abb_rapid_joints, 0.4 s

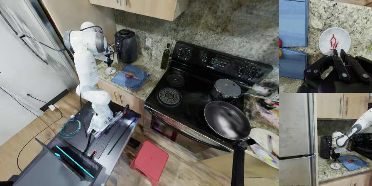R joints 1 12 28 -126 -11 138 33, 486 271 83, 3 0 -100, -3 100 -1, 16. Camera -260 -488 881, 54 27 -80, 44 -90 -1
MoveAbsJ [1.4,12.1,28.3,-126.2,-11.1,138.4,33.3], vmax, fine, tool0;
g_MoveTo 16.4;

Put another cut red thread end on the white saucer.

MoveAbsJ [0.0,10.5,29.4,-127.6,-8.4,137.6,29.5], vmax, fine, tool0;
g_MoveTo 16.6;
